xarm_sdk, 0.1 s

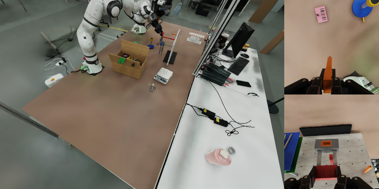R 463 145 251, 74 8 -67, -9 100 2, 45. L 288 440 278, -12 8 -99, -67 -74 2, 15. Camera 847 -1159 868, -23 55 -81, 88 47 7
right.set_servo_cartesian([462.8, 145.4, 250.5, 178.3, 47.8, -175.8])
right.set_gripper_position(434)
left.set_servo_cartesian([287.7, 439.9, 277.8, 178.7, 7.9, -42.2])
left.set_gripper_position(143)

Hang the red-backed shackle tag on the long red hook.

right.set_servo_cartesian([522.5, 160.7, 245.0, 178.3, 47.2, -174.7])
right.set_gripper_position(45)
left.set_servo_cartesian([287.8, 439.8, 278.0, 178.7, 7.9, -42.2])
left.set_gripper_position(0)
